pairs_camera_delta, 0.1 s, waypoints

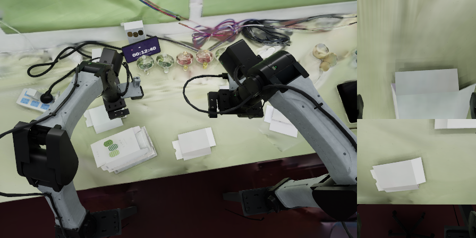R 138 -18 636, -17 29 94, 98 0 17, 98. L -222 -59 816, -4 24 97, 33 92 -22, 97. Camera 809, 0 -32 -95

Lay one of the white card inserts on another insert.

R: position x=+1 y=-1 z=+4 rotation rx=-0.9 ry=+1.0 rz=+0.3 grip=+1 | L: position x=+1 y=+0 z=-1 rotation rx=+0.2 ry=+0.0 rz=-0.3 grip=+1
